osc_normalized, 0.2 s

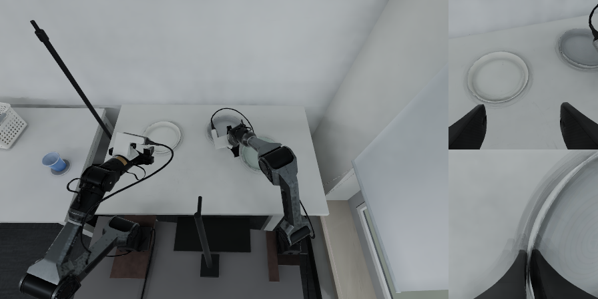R 424 -80 23, 37 10 -92, 89 26 38, 2. L 236 234 277, 79 -18 -59, -21 -98 1, 59. Camera -190 -47 964, 53 0 -85, 2 -100 1

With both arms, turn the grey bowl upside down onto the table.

[-0.010, 0.006, 0.073, 0.005, -0.002, -0.001, 1.00, 0.000, 0.000, 0.000, 0.000, 0.000, 0.000, -0.32]
